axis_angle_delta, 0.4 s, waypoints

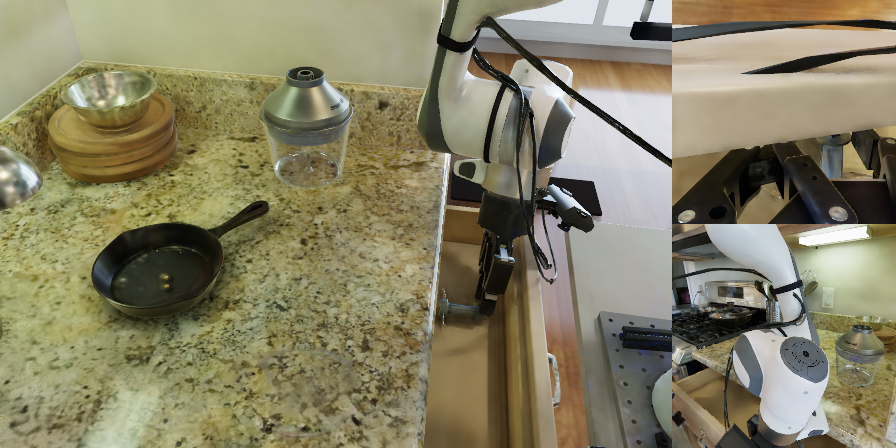R 247 -196 -112, 6 35 -93, -8 93 35, 46. Camera 315 467 517, 19 -77 -61, -97 -24 0

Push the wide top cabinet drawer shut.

position: -0.1 -1.4 11.2; rotation: -0.03 0.69 -0.72 10.7; gripper: 1.3
